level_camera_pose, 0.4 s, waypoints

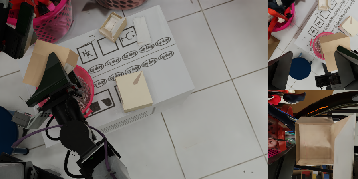R -172 719 224, -50 -6 86, -11 -99 -13, 73. L -235 611 268, 36 75 55, 84 -1 -54, 86. Camera 966, 0 98 22, 100 0 0
R457680306450494586489401487073 L441653317536575555584499446086

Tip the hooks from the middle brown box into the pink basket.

R464686311467528590499404529069 L441653317536575555584499446087
